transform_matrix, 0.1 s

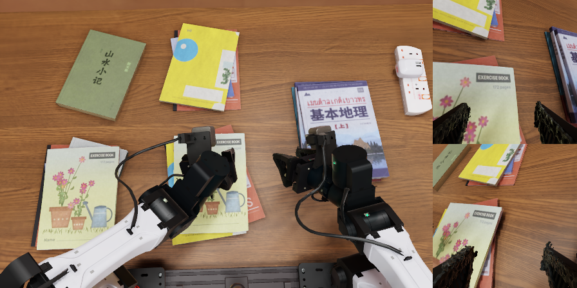R 262 -133 125, 66 48 -58, 30 -87 -38, 57. L 271 23 122, 68 -34 -65, -8 -91 40, 57. Camera 32 35 897, 32 -1 -95, -3 -100 0
right matrix: 0.692 0.302 0.655 0.262 -0.074 -0.874 0.481 -0.133 0.718 -0.381 -0.583 0.125; gripper: 0.057
left matrix: 0.727 -0.080 0.682 0.271 0.219 -0.914 -0.341 0.023 0.651 0.397 -0.647 0.122; gripper: 0.057

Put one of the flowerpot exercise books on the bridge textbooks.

right matrix: 0.667 0.149 0.730 0.245 -0.186 -0.916 0.356 -0.101 0.722 -0.373 -0.583 0.109; gripper: 0.058
left matrix: 0.787 -0.139 0.601 0.244 0.130 -0.915 -0.382 0.066 0.602 0.379 -0.702 0.108; gripper: 0.058
